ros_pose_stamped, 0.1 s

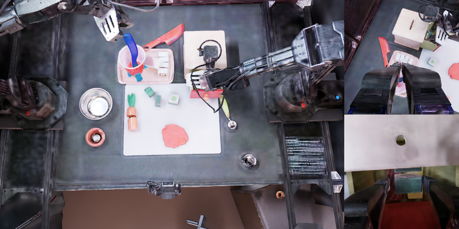R 65 -151 57, 38 -4 -92, -3 -100 3, 45. L 135 93 347, 21 -59 -78, -94 -33 0, 0. Camera -307 -7 1070, 24 -1 -97, -3 -100 1
right_pose: {position: {x: 0.0648, y: -0.1513, z: 0.0570}, orientation: {x: 0.981, y: -0.013, z: 0.193, w: 0.016}}
right_gripper: {position: 0.0452}
left_pose: {position: {x: 0.1346, y: 0.0927, z: 0.3469}, orientation: {x: 0.770, y: -0.547, z: 0.269, w: 0.189}}
left_gripper: {position: 0.0000}

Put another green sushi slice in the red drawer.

right_pose: {position: {x: 0.0660, y: -0.1440, z: 0.0942}, orientation: {x: 0.982, y: 0.018, z: 0.188, w: 0.002}}
right_gripper: {position: 0.0444}
